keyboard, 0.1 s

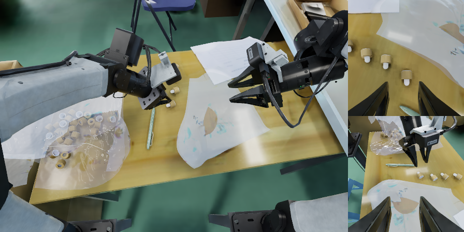R 153 364 250, -84 54 2, 3 0 100, 39. L -15 474 312, 59 76 27, 39 2 -92, 41. Camera 551, 2 89 45, 100 -3 0

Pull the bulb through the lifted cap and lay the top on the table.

L> r2
